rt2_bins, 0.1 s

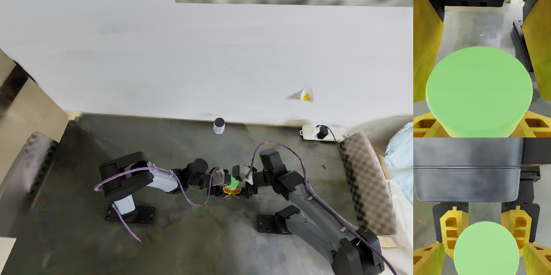R 129 -101 130, 0 82 -57, 100 0 -1, 61. L 130 -93 87, -1 -93 -36, -100 1 2, 42. Camera -112 -8 930, 48 3 -88, 7 -100 0

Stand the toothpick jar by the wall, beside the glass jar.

0 128 126 129 128 128 128 84 128 128 128 128 128 128 152
